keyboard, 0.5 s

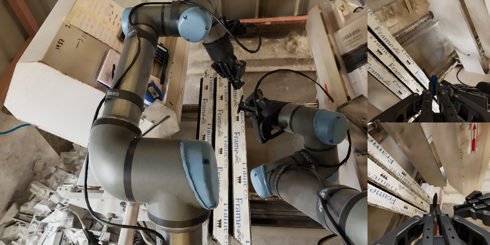R 97 715 621, -57 45 68, -20 -88 42, 7. L 84 673 678, 36 90 -23, 64 -42 -64, 11. Camera 1060, -10 78 62, 99 13 0

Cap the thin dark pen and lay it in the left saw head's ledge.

R> d1 r15 w24 i3 e2 l1 x7 L> a13 r25 k3 q7 l2 x11
